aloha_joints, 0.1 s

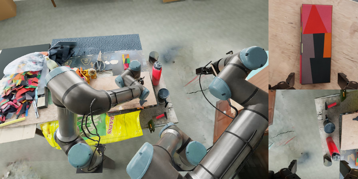R joints 44 -127 111 -94 -71 -41, 371 -366 424, 46 0 -89, 1 100 1, 87. L joints 46 -66 108 -132 -90 110, 498 11 36, -1 1 -100, 45 -90 -1, 87. Camera -83 24 1046, 50 -1 -86, -2 -100 0
[0.802, -1.153, 1.887, -2.297, -1.568, 1.915, 0.99, 0.775, -2.208, 1.932, -1.643, -1.233, -0.714, 1.00]

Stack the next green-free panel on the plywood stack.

[0.805, -1.146, 1.890, -2.307, -1.567, 1.927, 1.00, 0.775, -2.208, 1.932, -1.643, -1.233, -0.714, 1.00]
